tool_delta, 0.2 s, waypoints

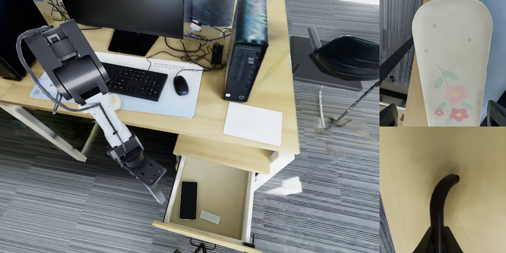R 44 903 -14, 20 54 82, 12 -84 53, 9. L -353 615 470, 3 100 -5, -10 5 99, 77. Camera 683, 0 87 49, 100 0 0

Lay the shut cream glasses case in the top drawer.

R499502500498500498491 L506511529495502496501
